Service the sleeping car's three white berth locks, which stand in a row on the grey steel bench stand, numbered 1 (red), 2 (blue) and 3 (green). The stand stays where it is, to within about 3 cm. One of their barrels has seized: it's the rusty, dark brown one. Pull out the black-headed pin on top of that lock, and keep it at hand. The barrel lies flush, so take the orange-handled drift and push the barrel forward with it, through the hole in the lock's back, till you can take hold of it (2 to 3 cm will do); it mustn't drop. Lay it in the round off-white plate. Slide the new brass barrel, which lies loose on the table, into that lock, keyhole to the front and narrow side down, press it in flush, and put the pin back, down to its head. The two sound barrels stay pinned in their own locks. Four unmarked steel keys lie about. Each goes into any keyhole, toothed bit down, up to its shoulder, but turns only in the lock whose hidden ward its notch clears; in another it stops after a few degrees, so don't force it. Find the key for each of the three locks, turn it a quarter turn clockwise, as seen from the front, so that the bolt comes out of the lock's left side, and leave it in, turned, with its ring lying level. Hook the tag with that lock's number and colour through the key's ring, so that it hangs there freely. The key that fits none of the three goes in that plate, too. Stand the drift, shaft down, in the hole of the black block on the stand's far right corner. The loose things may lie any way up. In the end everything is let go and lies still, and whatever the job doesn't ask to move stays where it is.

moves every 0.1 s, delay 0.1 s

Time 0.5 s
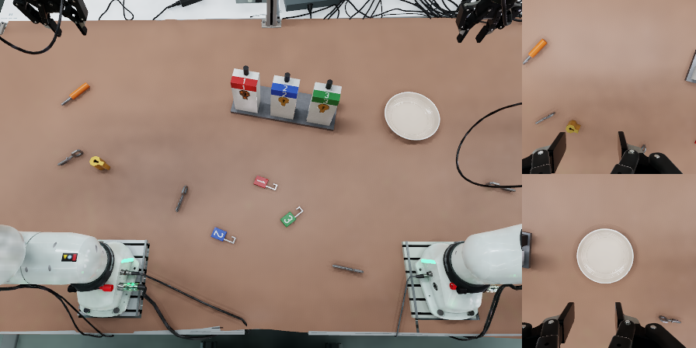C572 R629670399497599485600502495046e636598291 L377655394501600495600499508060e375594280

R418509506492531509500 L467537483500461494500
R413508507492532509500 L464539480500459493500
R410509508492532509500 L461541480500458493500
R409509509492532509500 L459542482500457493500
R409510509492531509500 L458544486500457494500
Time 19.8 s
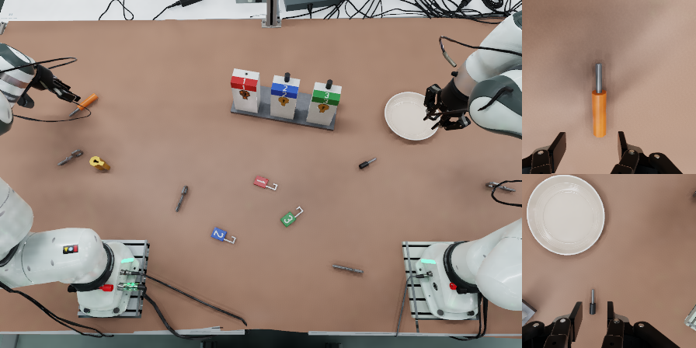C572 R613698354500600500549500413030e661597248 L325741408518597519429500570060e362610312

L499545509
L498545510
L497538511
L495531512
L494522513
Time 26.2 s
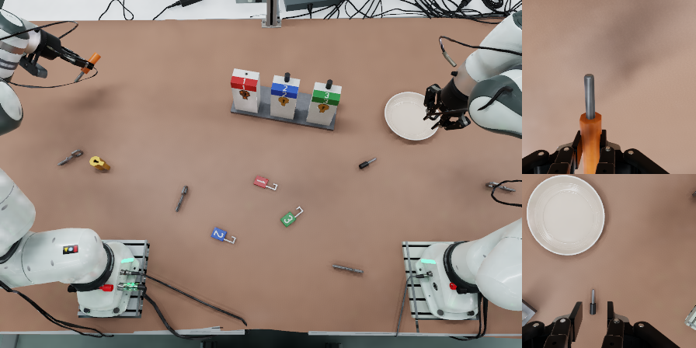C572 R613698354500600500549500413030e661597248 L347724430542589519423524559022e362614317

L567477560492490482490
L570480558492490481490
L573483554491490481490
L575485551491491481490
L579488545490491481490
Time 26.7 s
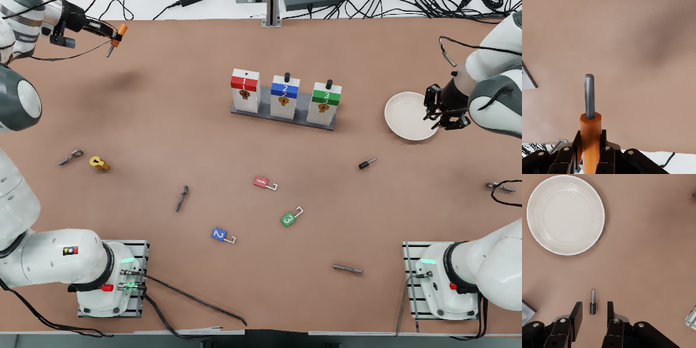C572 R613698354500600500549500413030e661597248 L376712447561577517426547548022e364622324

L581491540490492480490
L584495533489492479490
L585499527488493479490
L586504518487493478490
L586508512487494478490
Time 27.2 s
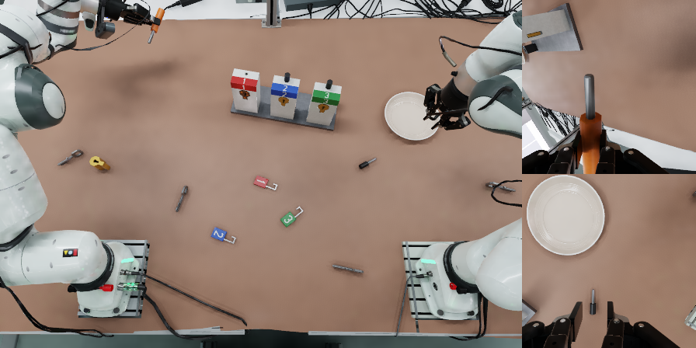C572 R613698354500600500549500413030e661597248 L410708457578561515439570537022e369632332

L585513503487494478490
L583517498486494478490
L581522490486495478490
L579526483485495477490
L573529476484496478490
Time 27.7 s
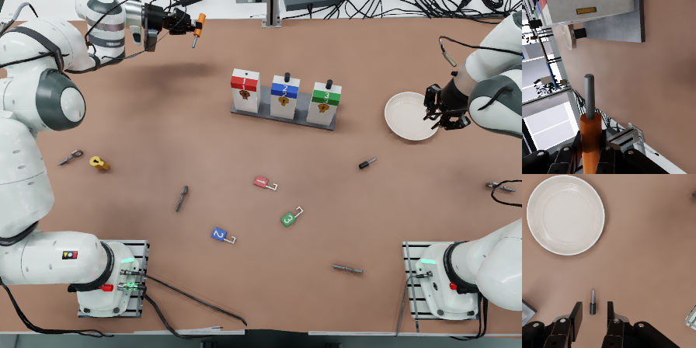C572 R613698354500600500549500413030e661597248 L446712454592537509462589524022e375640336

L569530472485497478490
L560528470486499479490
L555526471487499480490
L547522474489500482490
L542518476490500484490
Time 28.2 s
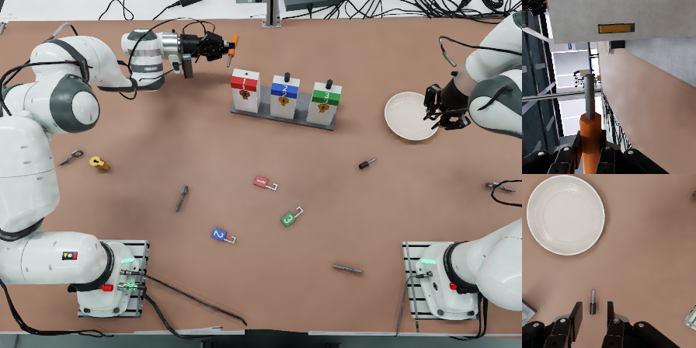C572 R613698354500600500549500413030e661597248 L473723441599512506488599507022e379649339

L536512484493500489490
L533508490495500493490
L528502497497500496490
L524498504498499497490
L515497509
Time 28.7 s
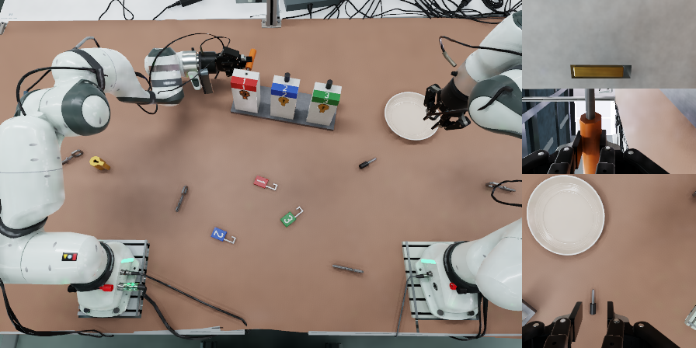C572 R613698354500600500549500413030e661597248 L487728432600501503499600501022e382655341

L508499511
L503500512
L500501513498497499490
L500501513498497499490
L500501510
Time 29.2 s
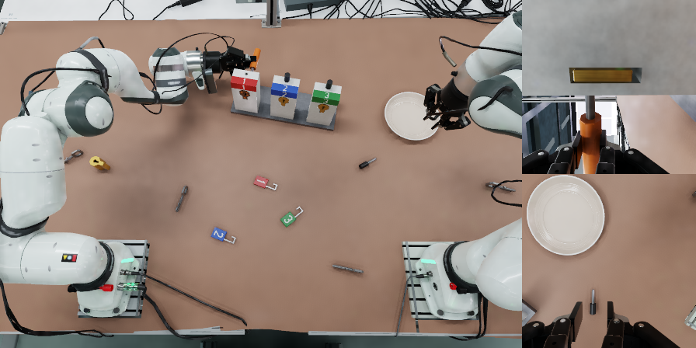C572 R613698354500600500549500413030e661597248 L490728433600501503499600501022e384656341

L500500507
L499499504
L498498502
L498498500
L499499498
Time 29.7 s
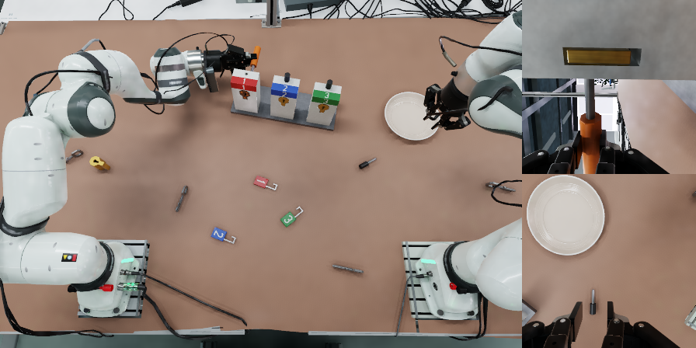C572 R613698354500600500549500413030e661597248 L490728435600499506501600500022e384659341

L500500497
L500500497
L500500497
L500501497
L500501497
L500501497
L500501497
L500501497
L500501497
L500501497
L500501497
L500501497
L500500497
L500500498
L500500498
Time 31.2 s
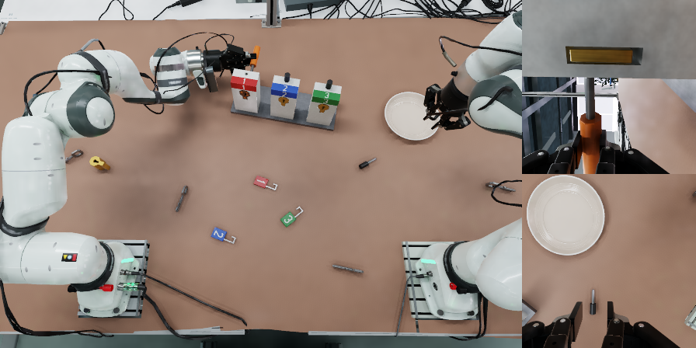C572 R613698354500600500549500413030e661597248 L490728435600499505501600499022e383659341

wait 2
L498501498501501501490
L496502498501500502490
L496502496
L495502494
L495501493
L494501493
L494500495
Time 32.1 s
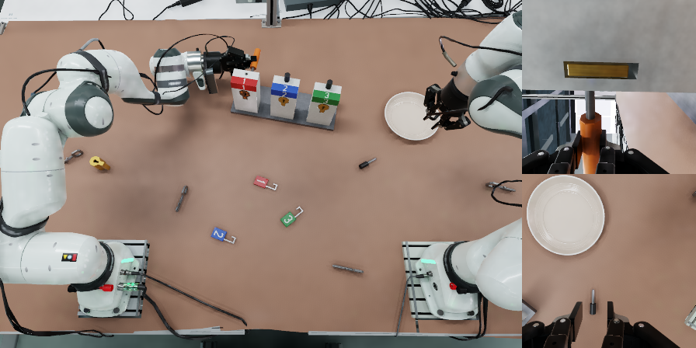C572 R613698354500600500549500413030e661597248 L490729433600501504500600498022e383657341

L494500497
L494500499
L495500500
L496500500
L496500500
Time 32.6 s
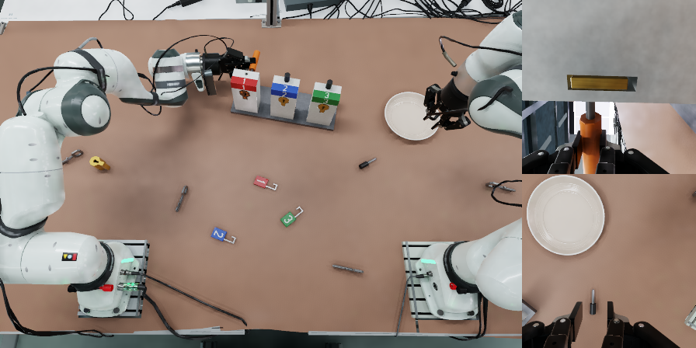C572 R613698354500600500549500413030e661597248 L489729431600501503499600498022e382655341

L496500501
L497499501
L497499501
L497499501
L497499501
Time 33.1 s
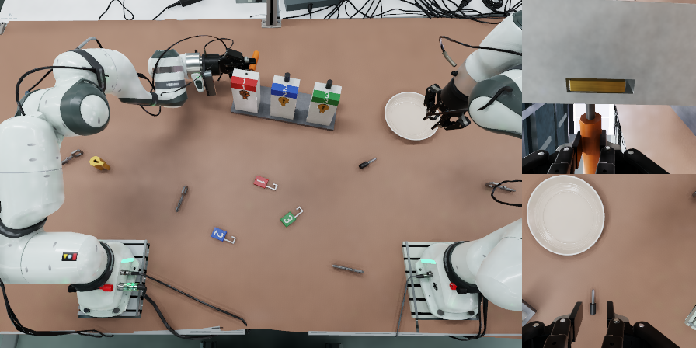C572 R613698354500600500549500413030e661597248 L489729431600502503498600499022e382655341

L498499501
L499498500
L500498500
L500498497
L499498495
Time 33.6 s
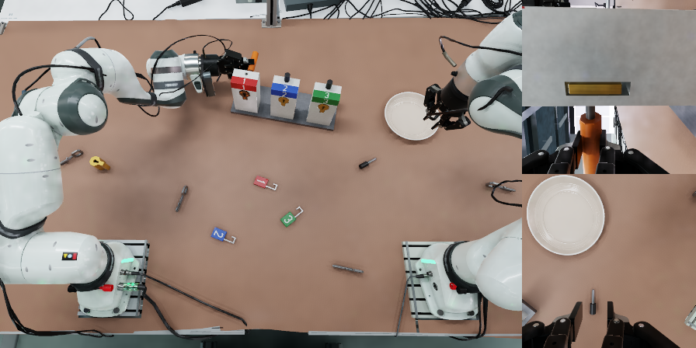C572 R613698354500600500549500413030e661597248 L488729430600502504498600501022e382654341

L499498495
L499498494
L499498493
L500498494
L500498493
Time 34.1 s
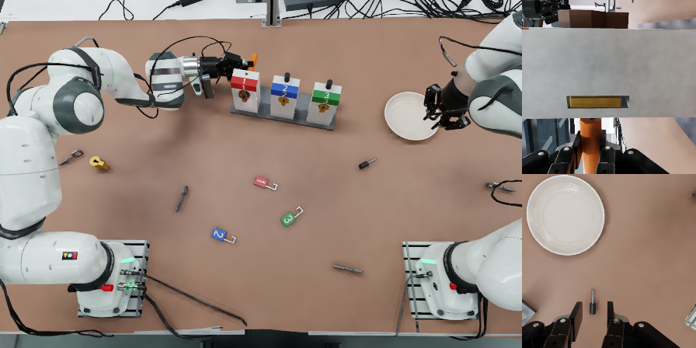C572 R613698354500600500549500413030e661597248 L487729428600502504498600501022e381652340

L499498493
L499498494
L500498495
L500498497
L501498499
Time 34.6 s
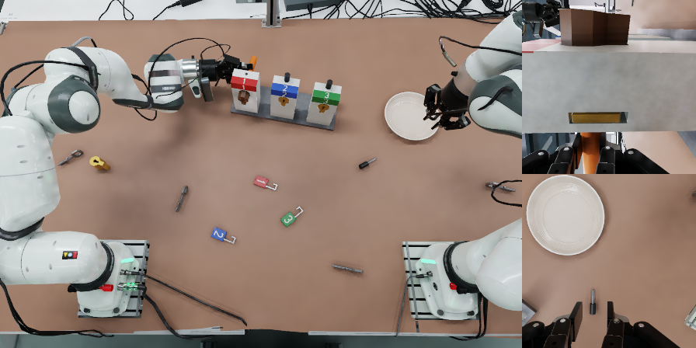C572 R613698354500600500549499413030e661597248 L486729425600502504498600501022e380650340

L501498500
L501498501
L501498502
L501498502
L501498502
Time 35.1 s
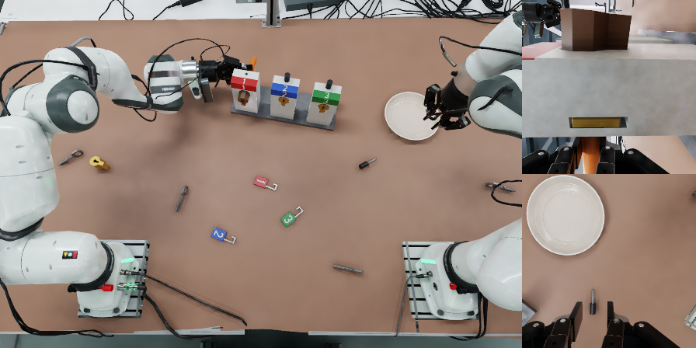C572 R613698354500600500549499413030e661597248 L486729424600502505498600500022e379649339

L501499502
hold
hold
hold
R490499504499500501516 L501500506
R481498507497499502516 L503500511
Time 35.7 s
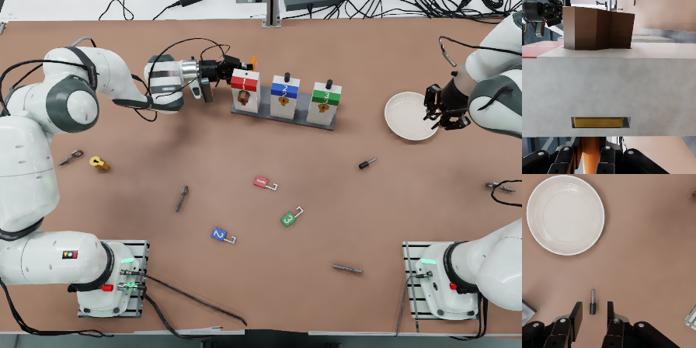C572 R613698354500600500549500413031e660597249 L487728425600501505499600500022e379649339

R467497514491498506515 L504500516
R457498519485496509500 L505500521
R447498529480493514500 L507502524
R441499539477490517500 L509505524
R434499548476489521500 L510504526
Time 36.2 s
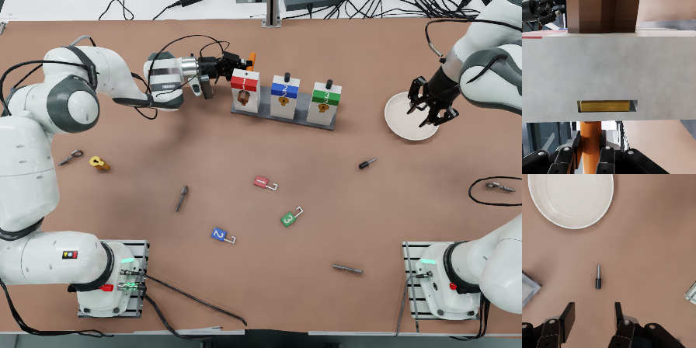C572 R600695356488598486552494415046e654595261 L486727428600501507499600502022e380650340

R430499555477488523500 L511503527499503500490
R427500559480487526500 L513486527507508501490
R427502561482487528500 L515469527516512502490
R428504559485487530500 L515450515525517502490
R433505558486488532500 L515440505530520503490
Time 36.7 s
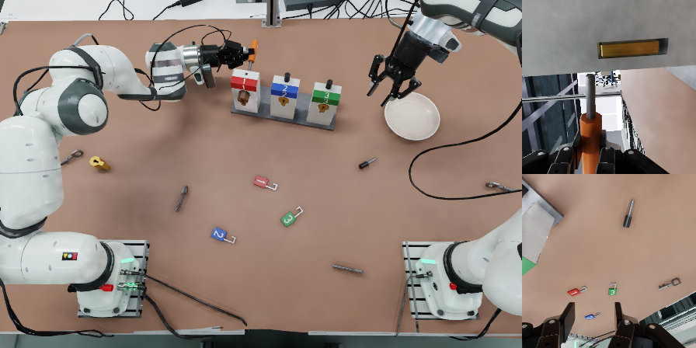C572 R571691369460580455565490425046e625599290 L489719437600499504501599511022e382654341

R437504554489490535500 L515435489533522503490
R440502550490491537500 L515434478535523503490
R443500544493493539500 L514439465536523503490
R445498539494495540500 L514444457536523503490
R450498532497497539500 L513458448536524502490
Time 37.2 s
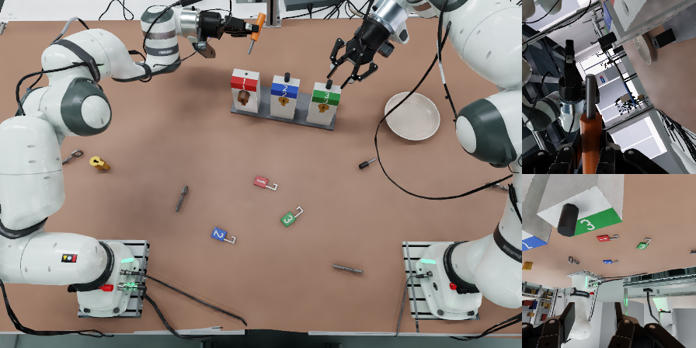C572 R544690383438548438574509433046e610621316 L493690432598499481511586549022e385651339

R455498526498498538500 L512469442535525501490
R462498520499500535500 L510488437534525500490
R468497516500502534500 L510503435534526499490
R471497511501503530500 L509521434532526498490
R473497508501505528500 L508532434529526498490
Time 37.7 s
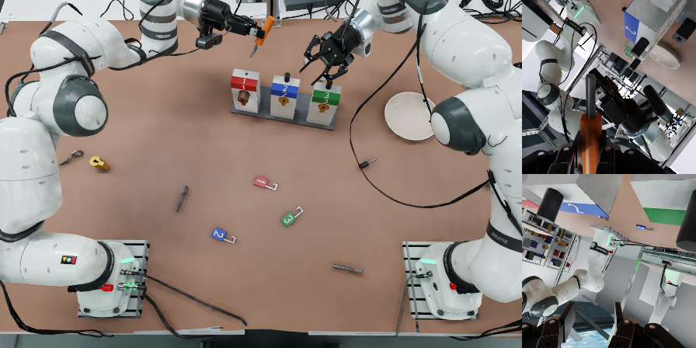C572 R525689386427516433567535435046e609637328 L498677412589508456533556576022e388644336

R475497503501505521500 L506540439526524498490
R477498500501505515500 L504542443523523498490
R482499500502506509500 L502540450520521498490
R485501502502506506500 L500538456518520498490
R491502506502507504500 L499534462515518499490
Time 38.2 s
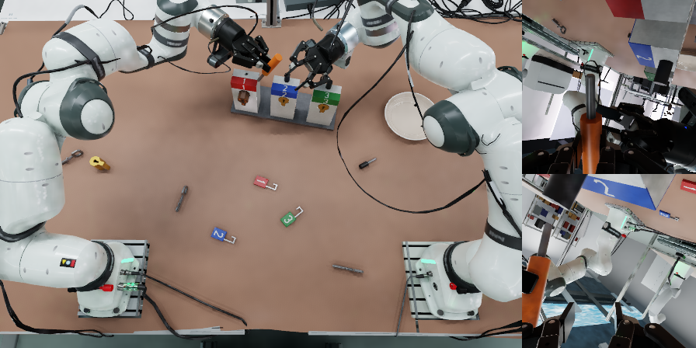C572 R515688381427502432561547436046e607642330 L502687392576517438557527577022e392643335

R497502508501507504500 L499533465513516500490
R501501511501508504500 L499528470510513501490
R503501513501508504500 L499524473507510502490
R503500513501508504500 L498520480505507504490
R503500513501508504500 L496516486503505505490
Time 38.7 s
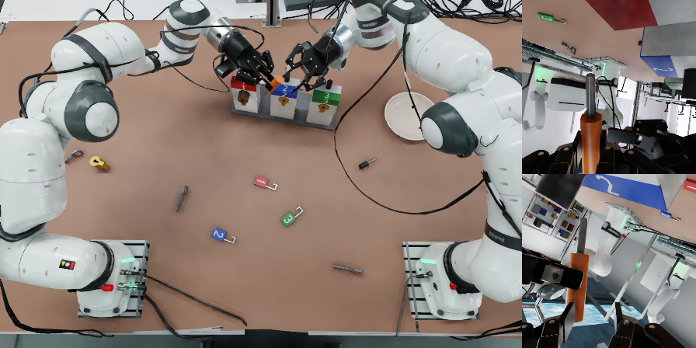C572 R512689380427502432561548437046e606641329 L504693381569521430568514572022e395643334

R504500510500507503500 L493513492503504505490
R505500506499505502500 L492511495503503505490
R504500503499503501500 L492511495503503506490
L492511495503503506490
L494509496503503505490
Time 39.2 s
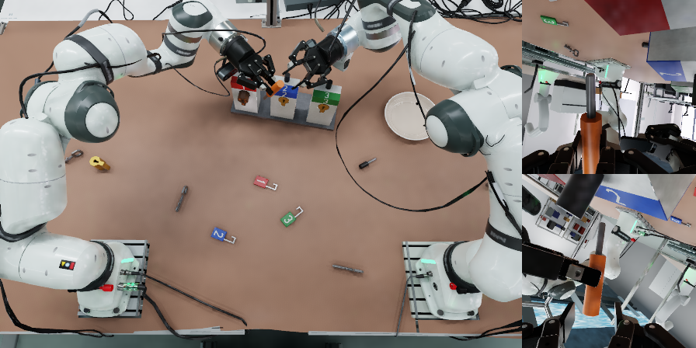C572 R514689383422501437555550433046e607639329 L504695379567522429570514570022e395643334

R498500499 L496506498502502503490
R498500500 L498504499
L499502499
hold
hold
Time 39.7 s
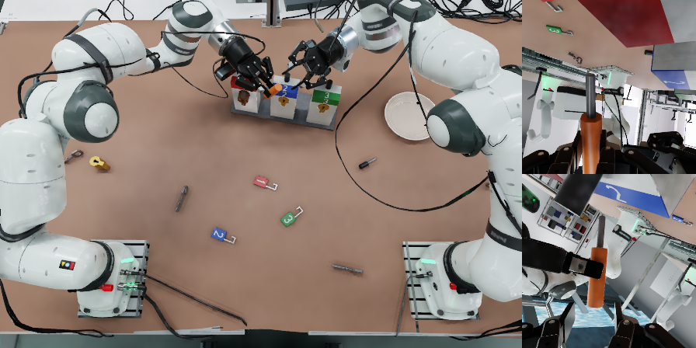C572 R513688383422500437555550433046e607639328 L503697379565526429571514569022e395642334

hold
hold
hold
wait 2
R493501495498499497494
R487501491497498495494
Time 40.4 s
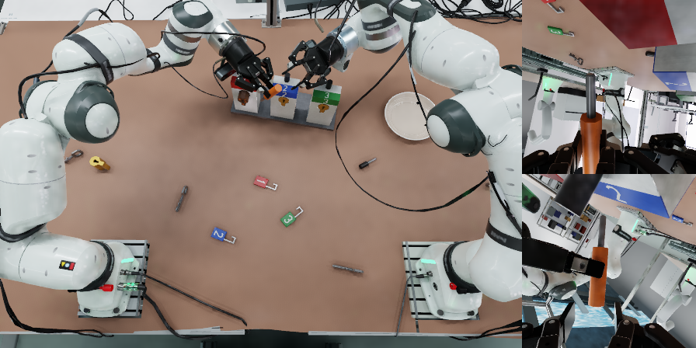C572 R513688383422500437555550433046e607639328 L503697378564526428571514569022e396642334

R485502488496498493495
R482502486497498494500
R483501486498498495500
R486501487499499496500
R489500488499499497500
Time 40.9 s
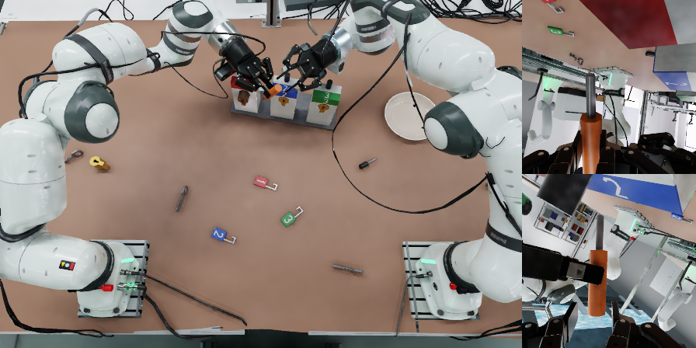C572 R509689380423501436557547432040e605639327 L503697378564526428571514569022e396642334

R492500490499500497500
R493500489498500497500
R493501489498500497500
R493501488498500497500
R494501489498500497500
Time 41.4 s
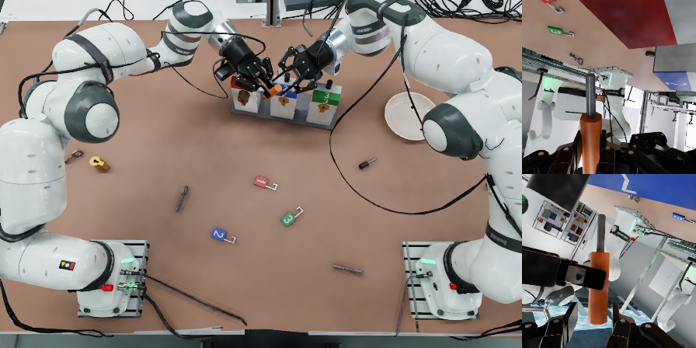C572 R506689378423501436557547433040e604638327 L503697378564526428571514569022e396642334

R496500490498500497500
R498500492498500497500
R499499493498500497500
R499500493498500497460
R499500493498500497460
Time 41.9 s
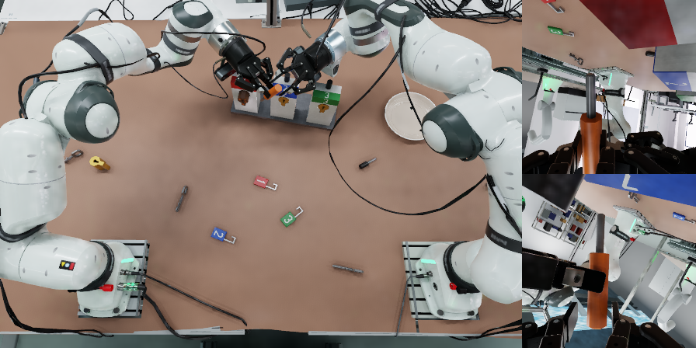C572 R505689378424501436558547433040e604638326 L503697378564526428571514569022e396642334

R499500494499500498460
R499500495499500498476
R499500496500500499478 L502500501
R500500497500499499478 L502500502
R500500497500499500478 L503500503
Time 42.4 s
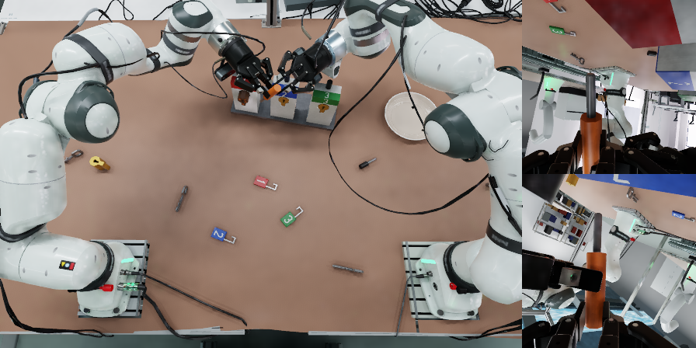C572 R504689377423502436558544431022e604636325 L502697378564526428571515568022e396642334

R500500497 L503501503
R500500497 L503501503
R500500497 L503501503
R500500497 L503501503
R500500497 L503501503
R500500498 L503501503
R500500498 L503501503
R500500498 L503501503
R500500498 L503501503
R500500498 L503501503
R500500498 L503501503
R500500498 L503501503
R500500498 L503501503500499500522
R500500498 L503501503500499500522
R500500498 L503501503500499500522
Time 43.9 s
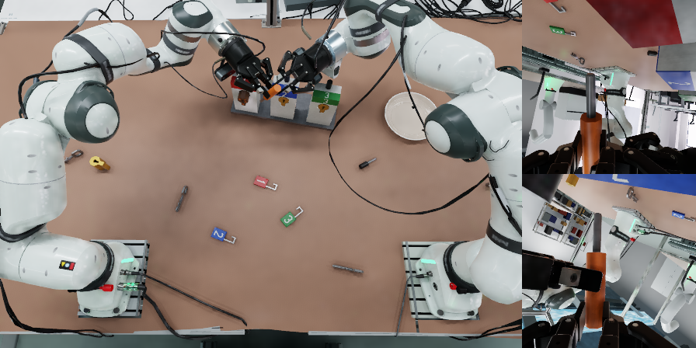C572 R504689376423502436558544431022e604636325 L502697378564526428571515569026e396642334

L502500501499499500515
R502500502
R503500503
R503500503
R503500503
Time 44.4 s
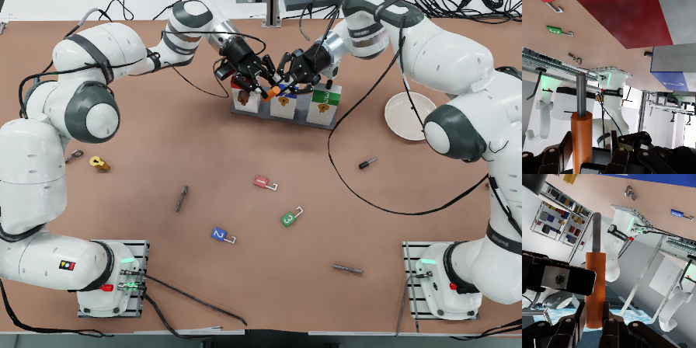C572 R504689375424502435559544432022e603636325 L503697379565526429570515570044e396642334

R503500503
R502500503
R502500503
R502500503 L499500498
R501500503 L491498506
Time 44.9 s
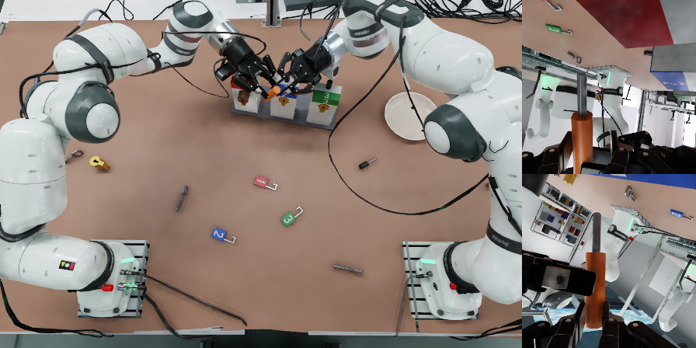C572 R504689375424502435559544432022e604636325 L503697379565526429570515570044e396643334

R501500502 L484495514
L475491524
L466489531
L463491531501502501500
L464494528502503501500
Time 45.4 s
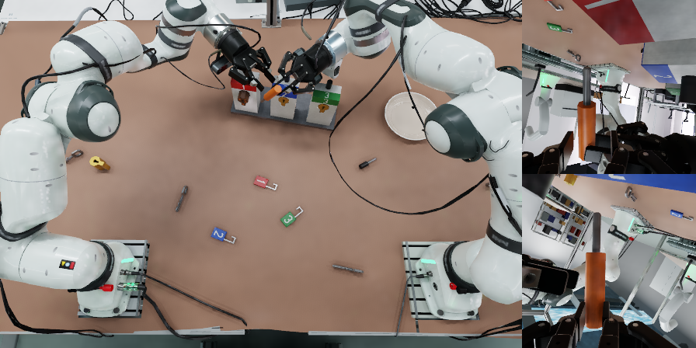C572 R505689376423502436558544432022e604636325 L499693385566525429569515570044e394645335

R507497505500500499490 L457499520508504503540
R515493509500501499490 L450503513513506505540
R526483515498502497490 L434506503519509508540
R535474520497503495490 L420506494524512508531
R545463525496505492490 L408507484525514509518
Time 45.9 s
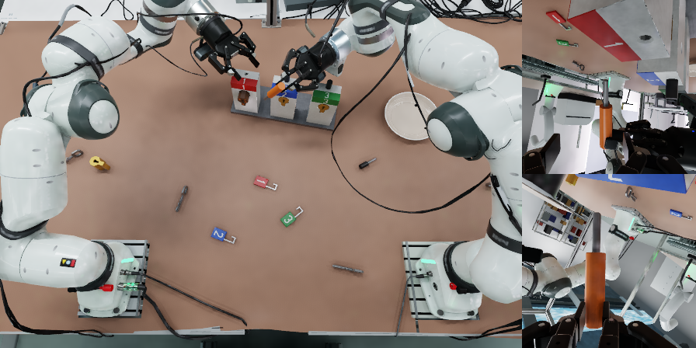C572 R509687378423502436558544431022e606635326 L484692393564532430571509569077e390647337

R552455528495506490490 L400509475524515510505
R559452530494507489490 L396512466522516510500
R564452531493507489490 L394515461519517509500
R569465533491508489490 L395517457517518508500
R572477536491508489490 L396520457515519508500
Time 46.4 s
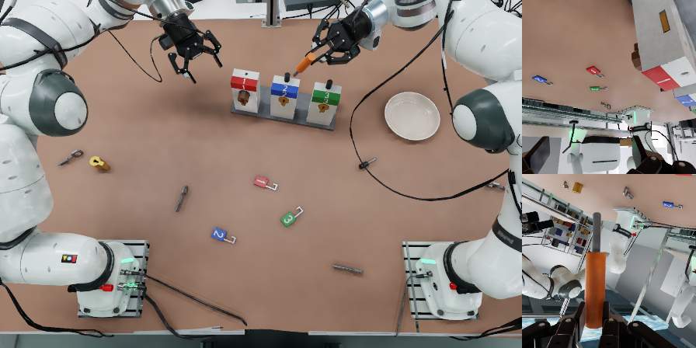C572 R530671390419507442557534425022e616628325 L454696390549556433582497558089e382629330

R571502537490508488490 L397522457513519507500
R568521538490508488490 L399523458513520507500
R557545534490507489490 L399524460512521506500
R548562531490507490490 L400524460511522506500
R534573525491506491490 L400524460509523506500
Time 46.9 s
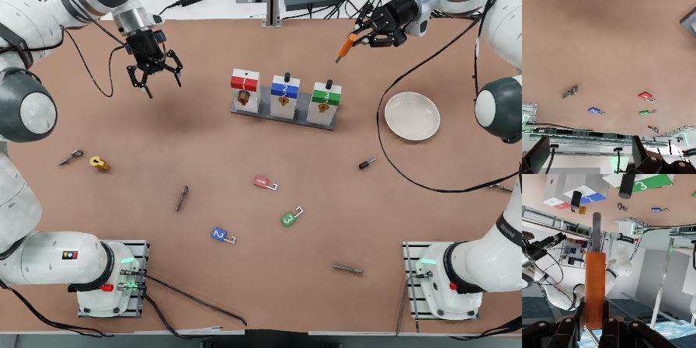C572 R558673403414512451551519416022e627628328 L421704381530569434593496537089e377616320

R524577520491505491490 L401524461507524505500
R512574516493505491490 L402525461506526505500
R505570513494504492490 L402527462504528504500
R497561508495504493490 L407527463502529504500
R492554505497503494490 L412527463500530503500
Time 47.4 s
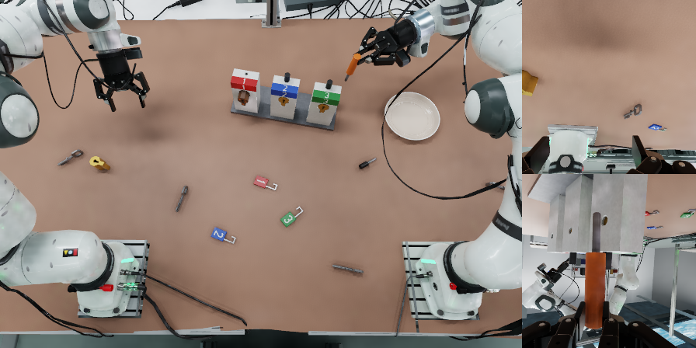C572 R567700408411514456545504411022e629639334 L388715373507575434600499509089e373611314

R484542500498502495490 L421526464498531503500
R477531496500501496490 L428525465496531502500
R475520493501501497490 L438524465495528502500
R475513492502501497490 L446523466494525501500
R483509493 L456522466495518501500
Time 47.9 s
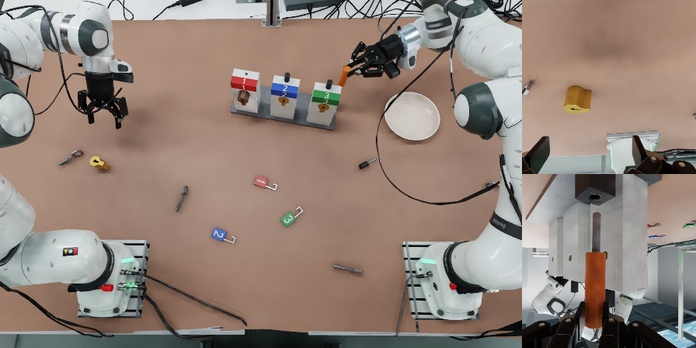C572 R562713408411515457544499410022e627644336 L365728365483573434597501477089e372610314

R490505495 L464521466496513500500
R496502497 L470517469497509500500
R498501498 L473513471498507500500
R498500499 L476505477498506500500
R498501499 L479500482499506501500
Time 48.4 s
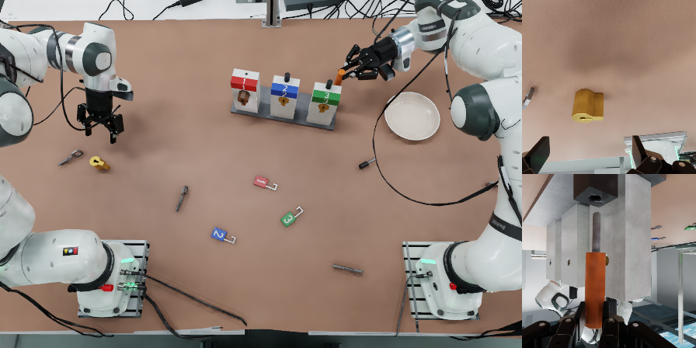C572 R559714407411516456544499410022e625644336 L359737358478571434595500468089e371610314

R498500498 L481495486499506501500
R498500498 L482494488499506501500
R498500498 L482493487499506501500
L482493487499506501500
L486493488499504500500
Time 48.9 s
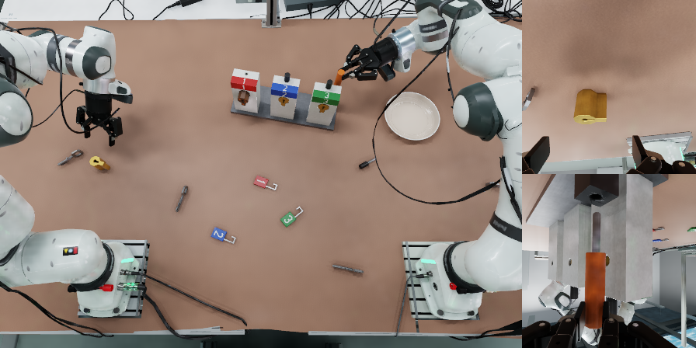C572 R558714406411517458542500409022e625641335 L357738357476571434594500466089e371610313

R501502501 L490494490
R501502501 L495495493
R501501501 L498498497
hold
L501502501
